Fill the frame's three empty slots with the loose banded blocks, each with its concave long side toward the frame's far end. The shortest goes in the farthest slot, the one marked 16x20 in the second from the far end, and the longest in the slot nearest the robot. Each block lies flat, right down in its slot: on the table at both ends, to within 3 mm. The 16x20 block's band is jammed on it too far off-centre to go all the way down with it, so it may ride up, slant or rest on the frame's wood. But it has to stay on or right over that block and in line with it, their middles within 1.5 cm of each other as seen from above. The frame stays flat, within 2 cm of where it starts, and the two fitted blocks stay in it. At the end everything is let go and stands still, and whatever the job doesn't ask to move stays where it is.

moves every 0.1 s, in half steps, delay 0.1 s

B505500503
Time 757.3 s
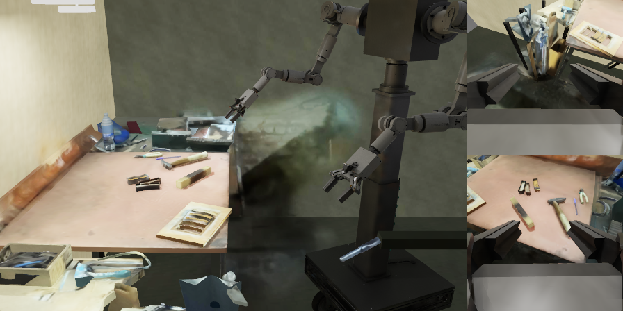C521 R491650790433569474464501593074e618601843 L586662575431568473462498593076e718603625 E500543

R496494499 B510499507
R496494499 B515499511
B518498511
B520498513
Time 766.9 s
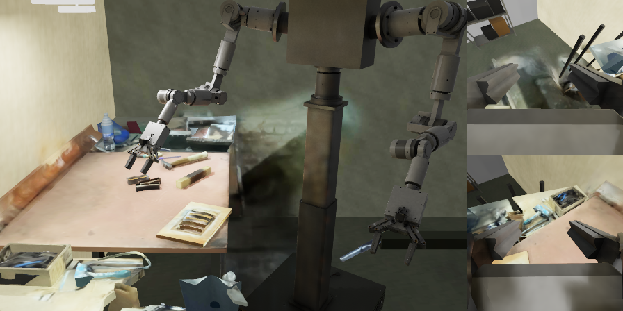C521 R406650603459569441418501558074e482601719 L604662478458567440417498556076e686603592 E500543

B521498515
B521498514
B520498514
B520498514
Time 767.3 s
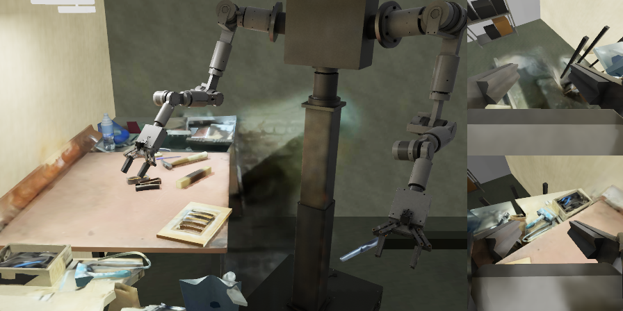C521 R405650594461569440417501556074e478601711 L606662474459567438416498554076e685603591 E500543

B520498514
B521498515
B521498515
B521498514
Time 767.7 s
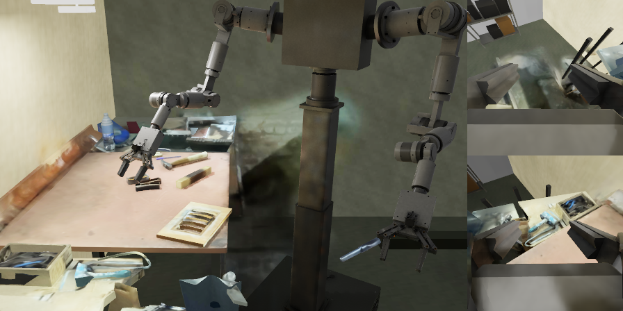C521 R404650585462569439415501553074e475601705 L609662470461567437414498552076e685603589 E500543

B516498511
B511499507
B506499504
hold
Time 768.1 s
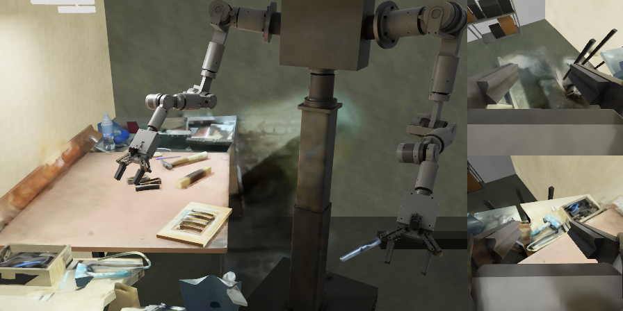C521 R404650578463569438414501552074e472601699 L610662467462567437413498550076e684603587 E500543

hold
hold
E414586
E414586
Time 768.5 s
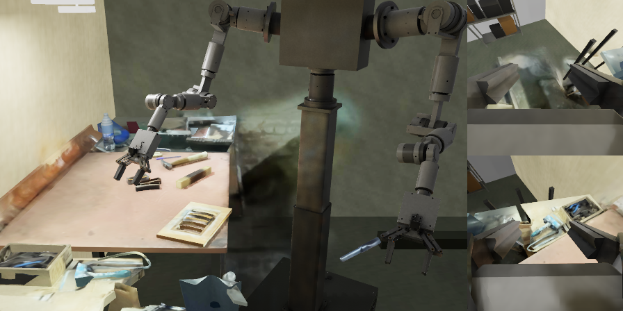C521 R404650578463569438414501552074e471601698 L610662467462567437413498550076e684603587 E498545

E456544
E492508
hold
hold
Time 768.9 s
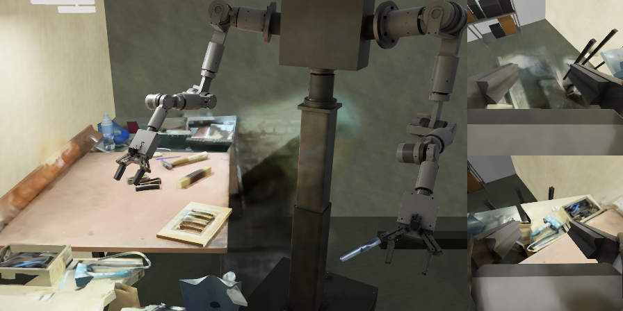C521 R404650578463569438414501552074e471601699 L610662467462567437413498550076e684603587 E483560

R499504513501500499470
R500506527504502498470
R497514557508504497478
R497518581511504494500
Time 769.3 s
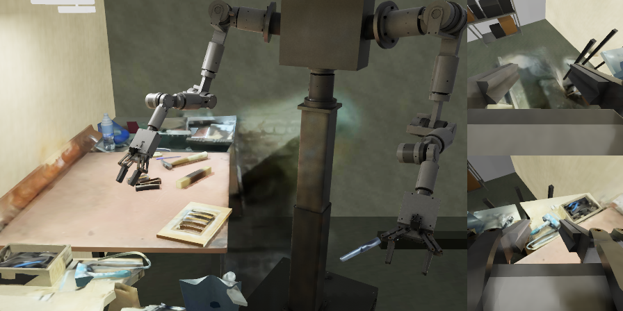C521 R404651582464571440415501552044e471602701 L611662467462567437413498550076e684603587 E483560

R498528611515506489505
R496530628516508488500
R496534636518508489500
R496532636518508489500
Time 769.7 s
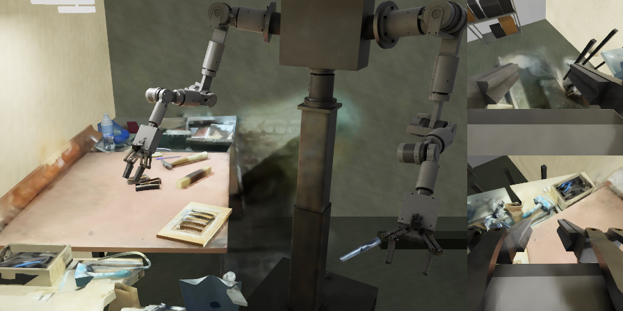C521 R403656605467580449417501556042e471602713 L611662467462567437413498550076e684603588 E483560

R495532638518508486500
R495532638518508486500
R495532638518506489500
R496532639516506488500
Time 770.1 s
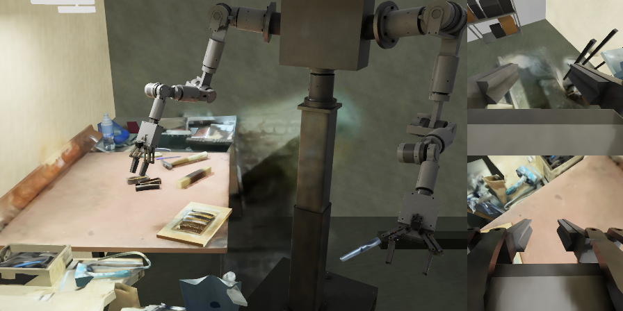C521 R403663633472588462421501561042e470599727 L611662467462567437413498550076e684603588 E483560

R495532640518508486500
R496532639518508486500
R496532636516508488500
R496532639516508488500
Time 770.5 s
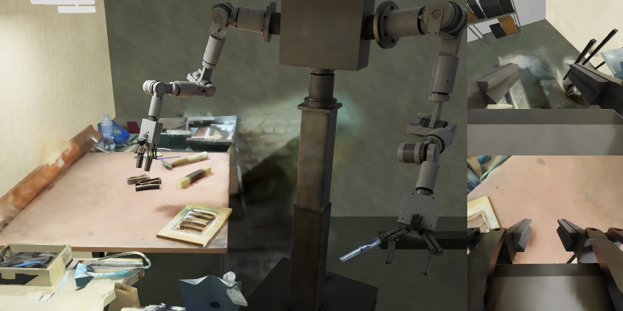C521 R402669662479594474424501565042e468595742 L611662467462567437413498550076e684603588 E483560

R496532639516508485500
R496532639516508485500
R496530636516508485500
R496530636516508485500
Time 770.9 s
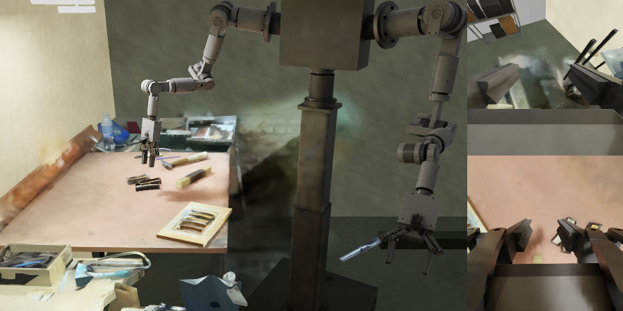C521 R401676691488598487428501569042e467589753 L611662467462567437413498550076e684603588 E483560

R496526628515506486500
R496526618514506488500
R498526595509506490500
R497528575508506491500
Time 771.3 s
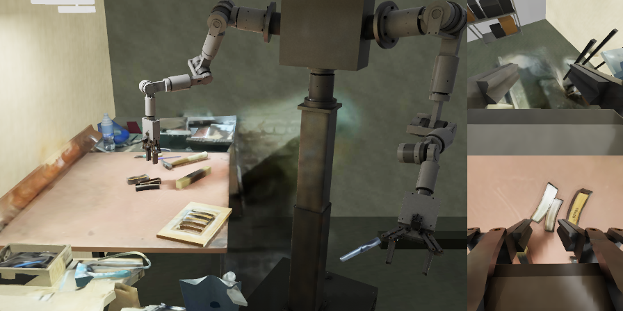C521 R401682716498600497431500573042e464584760 L611662467462567437413498550076e684603588 E483560

R498538544504504496500
R498548520
R500538506
R500526500
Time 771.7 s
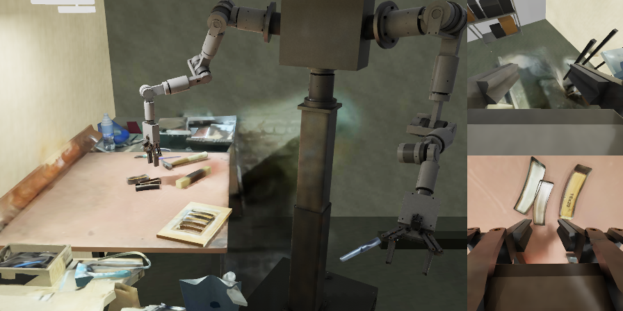C521 R400690725500600500433500574042e464583761 L611662467462567437413498550076e684603588 E483560

R501514499
R500504500
hold
hold
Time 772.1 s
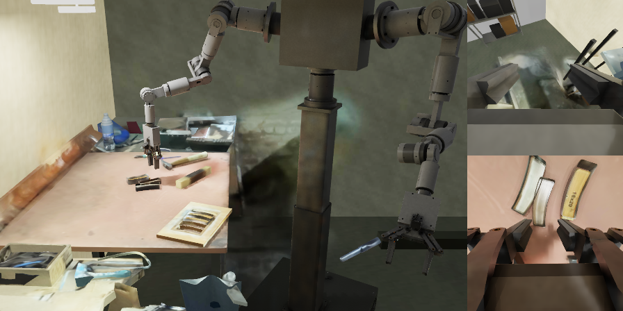C521 R400692725500600500433500574042e464584759 L611662467462567437413498550076e684603588 E483560

hold
R504514496
R510530492501500499500
R514552491
R514566488501502501500
R510552492
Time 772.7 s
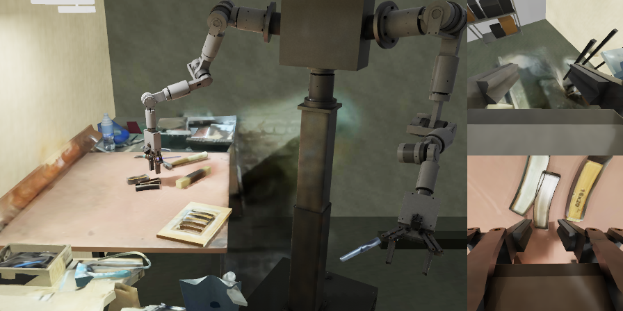C521 R402700724500600501433500574042e464586756 L611662467462567437413498550076e684603588 E483560

R504534496
R500516500
R500504500
hold
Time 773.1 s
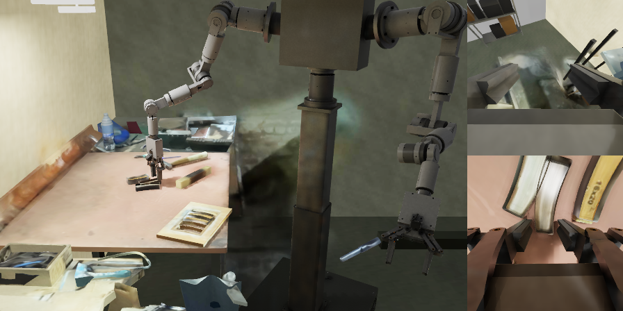C521 R403706723500600501434499575042e465589753 L611662467462567437413498550076e684603588 E483560

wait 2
R497510500
R497522500
R499522499
R499518499
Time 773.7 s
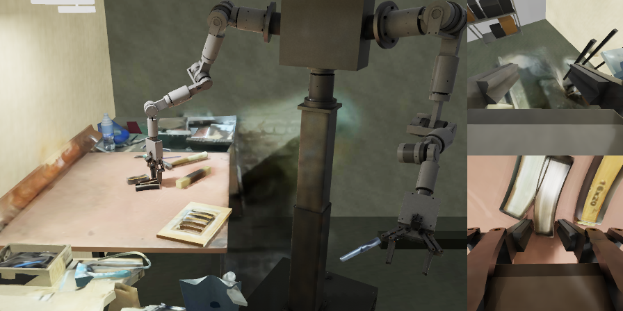C521 R403709723500600501434499575042e464589752 L611662467462567437413498550076e684603588 E483560

R499510499499500499495
R500504500499500499495
R500500500500500500495
R500500500500500500489
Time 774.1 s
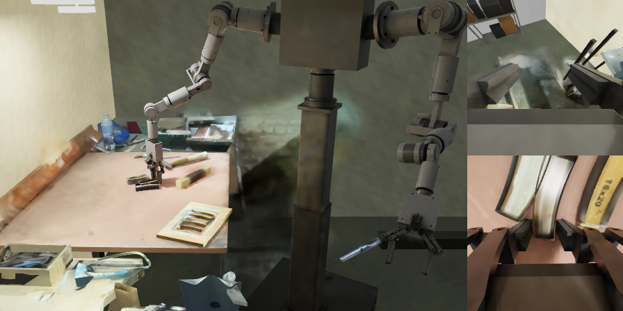C521 R403711723501600501433500575039e464590751 L611662467462567437413498550076e684603588 E483560

R500500500500500500489
R500500500500500500489
R500500500500500500489
R500500500500500500495
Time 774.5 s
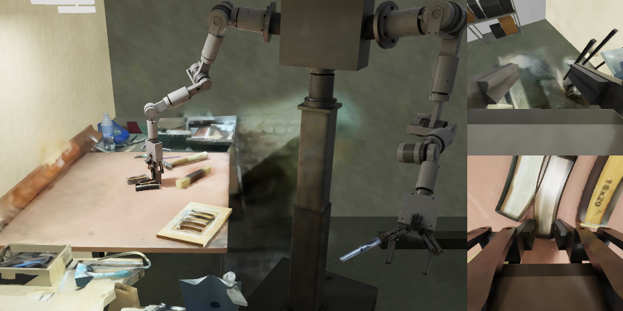C521 R403711723501600501434500575028e464590751 L611662467462567437413498550076e684603588 E483560

R500500500500500500495
R500500500500500500495
R500502500500500500505
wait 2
R501486499
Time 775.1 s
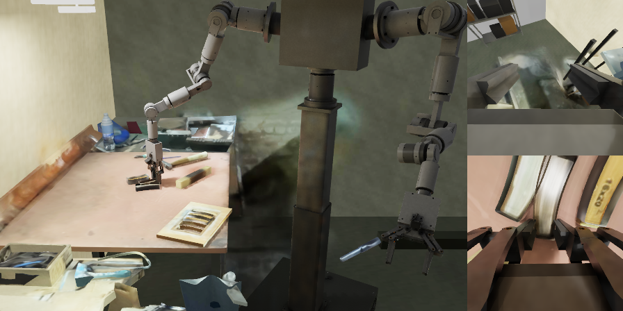C521 R403711723501600501433500575028e464589751 L611662467462567437413498550076e684603588 E483560

R500474500
R500448500
R501426501
R503428494500494500500
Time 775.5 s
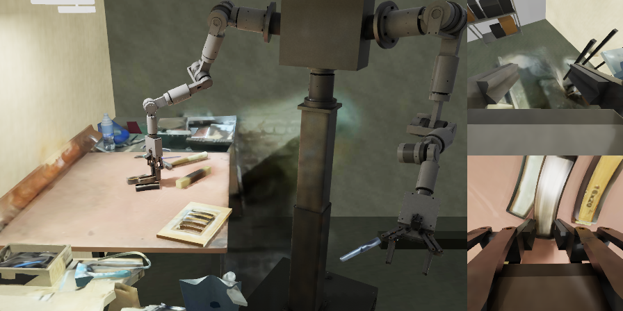C521 R403703722501600500434500575028e465588754 L611662467462567437413498550076e684603588 E483560

R508438485501488499500
R515460462500476500500
R522478442500464500500
R534494417500450500500
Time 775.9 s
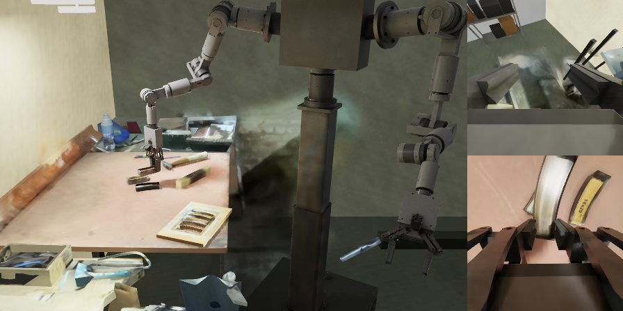C521 R405692717501600501424500565028e464586757 L611662467462567437413498550076e684603588 E483560

R541502397500438500500
R547506381500430500500
R548506374500426500500
R548504371500426500500
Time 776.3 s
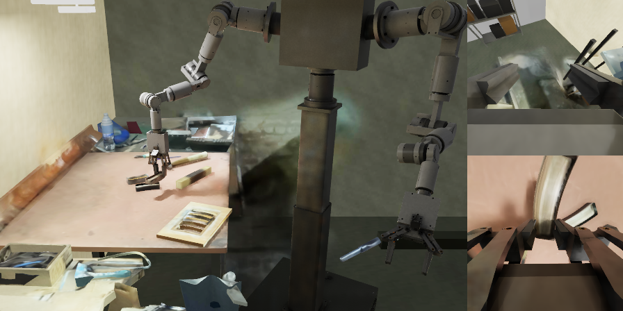C521 R414692695501600501403501523028e460589751 L611662467462568437413498550076e684603587 E483560

R548504371499426501500
R548504371499424501500
R549504370500426500500
R548504368500426500500
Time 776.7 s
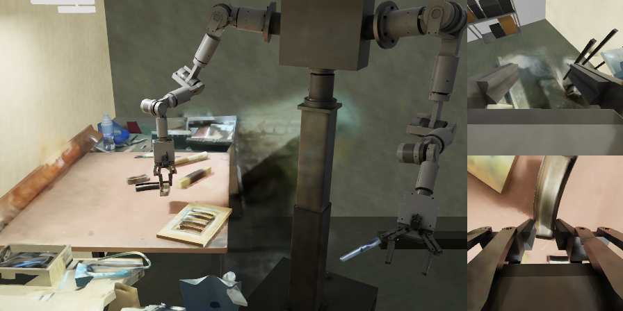C521 R425693669500600501406501467028e454593736 L611662467462568437413498550076e684603587 E483560

R548504368500426500500
R548504368500426500500
R548502368499426501500
R547502376497432500500
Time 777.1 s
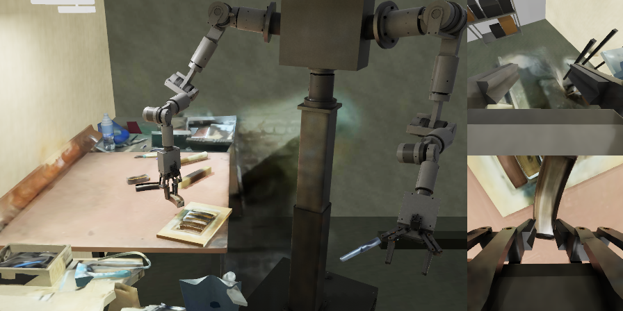C521 R435695642500600502438501422028e450596714 L611662467462568437413498550076e684603587 E483560

R544502381499436499500
R538502394500452500500
R537502404500464500500
R531502423500480500500
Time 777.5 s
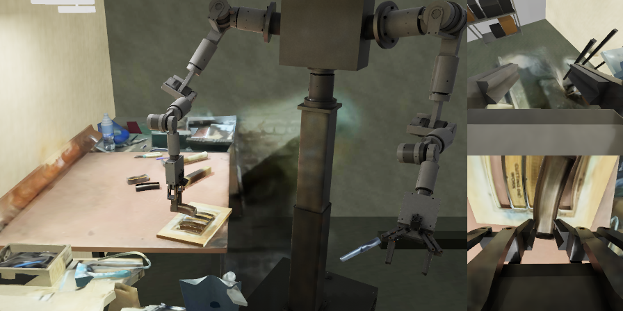C521 R444696620500600502476501403028e451595693 L611662467462568437413498550076e684603587 E483560

R526500432499494501500
R516500455
R513500471
R506502487
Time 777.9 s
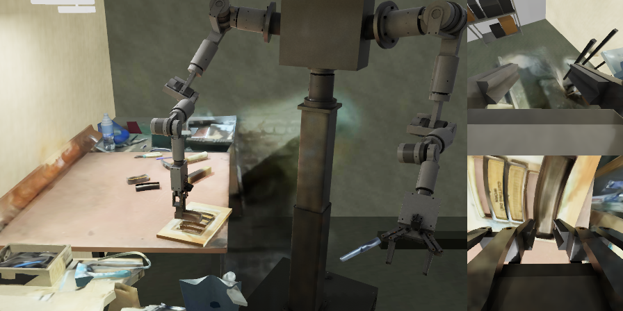C521 R449696608499600501482501402028e455594681 L611662467462568437413498550076e684603588 E483560

R498500496
hold
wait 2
R504514501508500488500
R509526505514502478500
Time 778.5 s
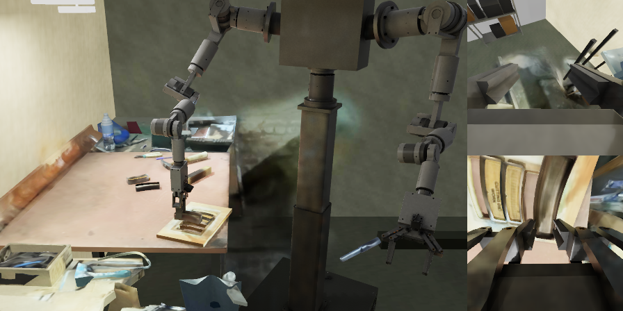C521 R449697607501600503482503402028e455593678 L611662467462568437413498550076e684603588 E483560

R511524499514502478500
R508524500513502479500
R508520497510502482500
R508516497511500485500
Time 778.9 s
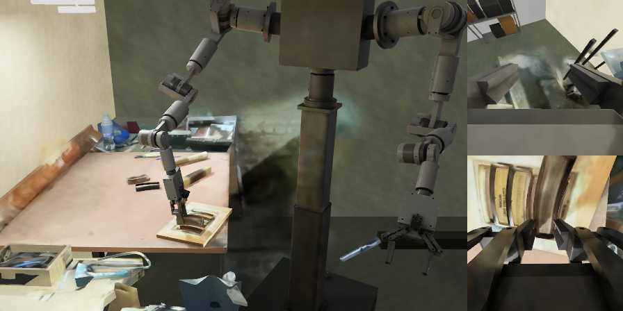C521 R450702609516598513482516403028e454586664 L611662467462568437413498550076e684603587 E483560

R504518496505500491500
R501516490
R491512492
R484504488e506464457
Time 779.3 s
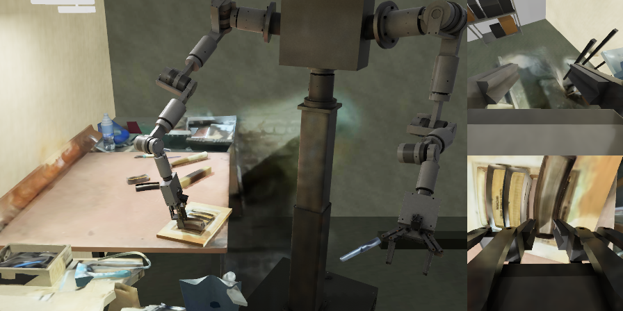C521 R451706608521596516483519403028e455576650 L611662467462568437413498550076e684604588 E483560

R481502485
R478502486
R487508494488500505500 L500506500
R496508504475500510500e461646699
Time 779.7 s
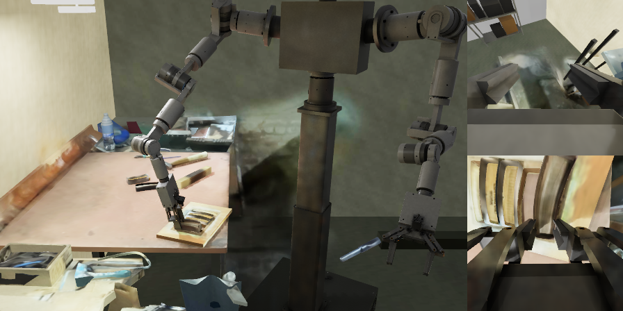C521 R448707605521597514483518403028e455576648 L612663467463568437413498549076e685607587 E483560

R496508523471500514500e470630704 L499488499e501508496
R500510533472498516500e483592674 L500496500
R503508527489496515500 L499494501
R502508513502498515500 L497494500
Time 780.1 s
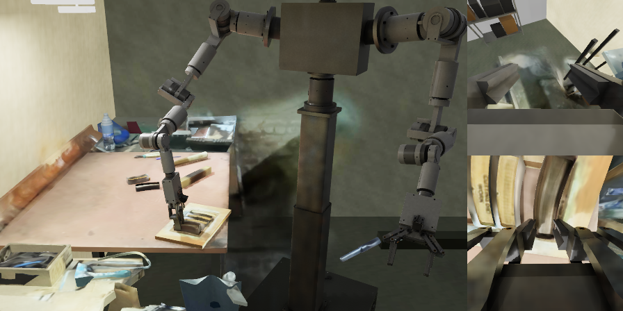C521 R447708606512599497482499402028e451595677 L612662467463568436413498549076e685608587 E483560

R497504503505500515500 L500496500
R501502499504500514500
R507502504505498510500
R515502508503498505500
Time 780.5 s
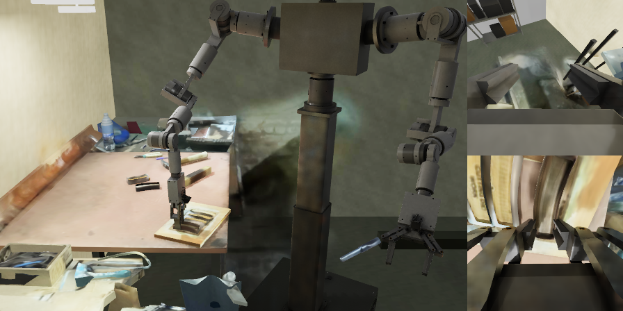C521 R447709608501600500482500402028e453597679 L611662467463568437413498549076e684608587 E483560

R509502505500500503514
R504502501500500500510
R501502501500500500507
R500500500
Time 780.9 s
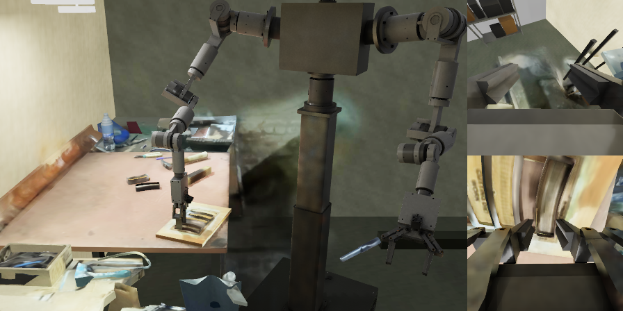C521 R449709609500600501483501402036e454597679 L611662467463568437413498549076e684608587 E483560

hold
hold
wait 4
R500488500
R501474499
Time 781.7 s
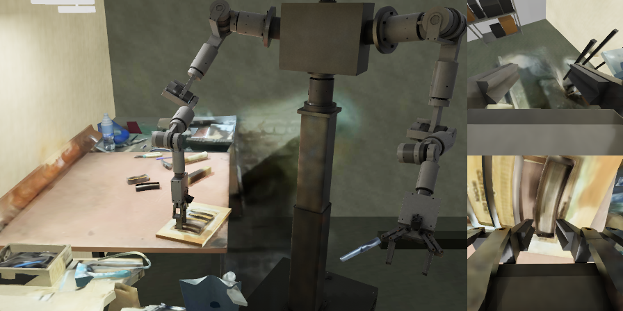C521 R449708608500600501483501401036e454598680 L611662467463568437413498549076e684608587 E483560

R497456503500504500500
R492440509500508500500
R482450529500520500511
R474464544500532500511
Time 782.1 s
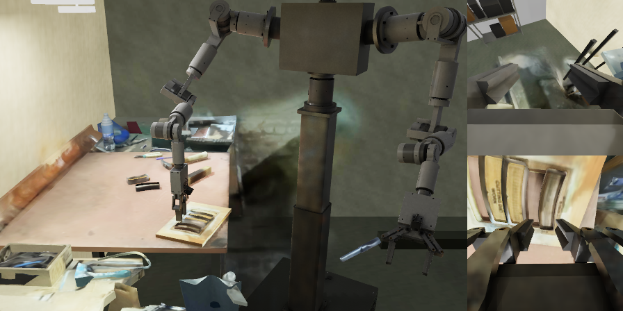C521 R448698610500600500477500403037e451598684 L611662467463568437413498549076e684608587 E483560

R460484572500552500509
R451494588500566500500
R442500609503576500500
R437498615500584500500
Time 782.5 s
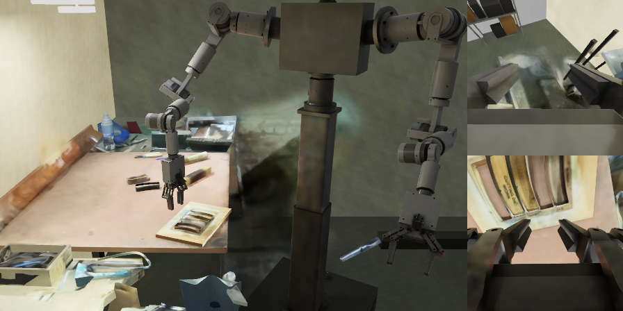C521 R440694624500600501439501421046e448599699 L612662467463568436413498549076e685608587 E483560

R434500621500586500500
R435500620501584499500
R435498620501584499500
R437498618500586500500
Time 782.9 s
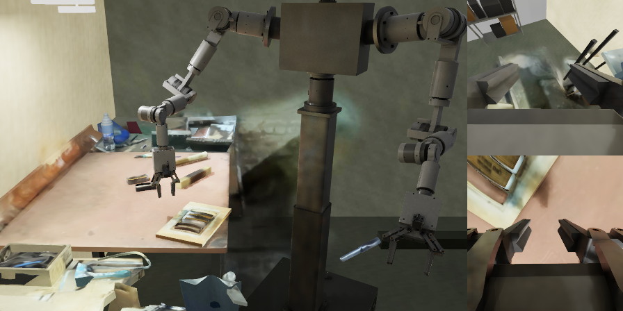C521 R427694648501600501404501474046e448599719 L612662467463568436413498549076e685608587 E483560

R437498618501586501500
R438498619501586501500
R438498617500586500500
R437498618500586500500
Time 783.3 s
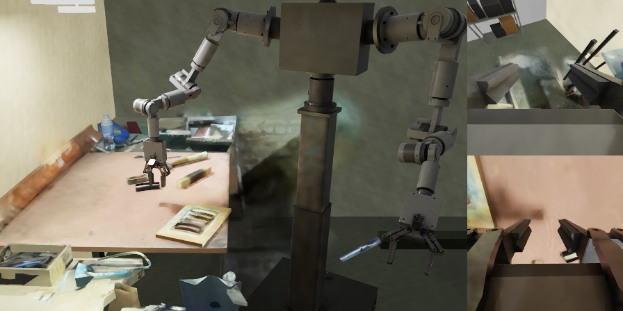C521 R413692672500600501408500538046e452596735 L612662467463568436413498549076e685608587 E483560

R439498612500582500500
R445498606501578499500
R454498590501568499500
R459500579500558500500
